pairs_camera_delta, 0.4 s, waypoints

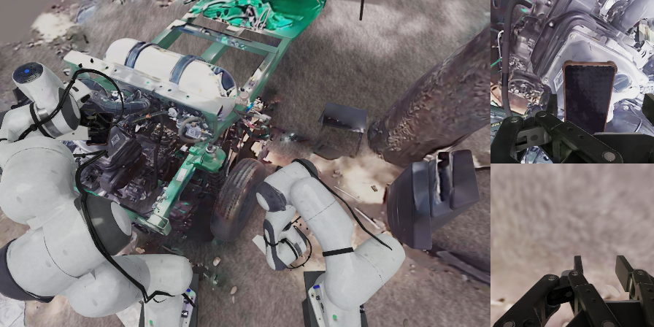R 139 409 1481, -3 49 87, -66 -67 35, 40. L -545 -112 1013, -8 31 95, -99 4 -10, 88. Camera 1528, 1 -55 -84

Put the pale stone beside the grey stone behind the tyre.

R: position x=+138 y=-67 z=+41 rotation rx=-3.9 ry=+6.5 rz=+7.7 grip=+1 | L: position x=+0 y=+0 z=+0 rotation rx=+0.0 ry=-0.1 rz=+0.1 grip=-1
